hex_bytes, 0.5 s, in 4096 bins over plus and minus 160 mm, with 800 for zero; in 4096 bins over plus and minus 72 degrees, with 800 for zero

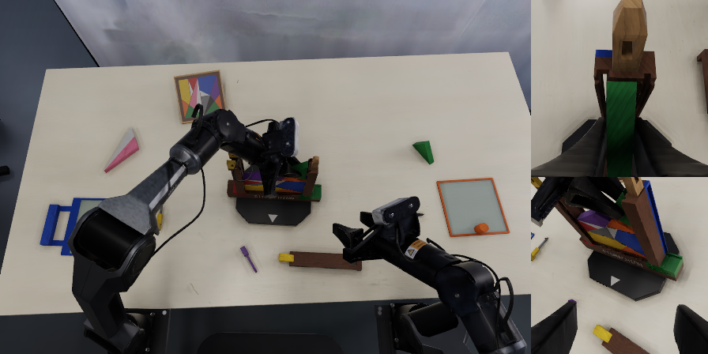R 158 683 177, -55 63 55, 84 36 42, 64. L 57 733 311, 69 72 -4, -6 0 -100, 16. Camera 907, -1 93 37, 100 1 0

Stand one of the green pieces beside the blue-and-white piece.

8008008008008008005948197F982F800800800FFF
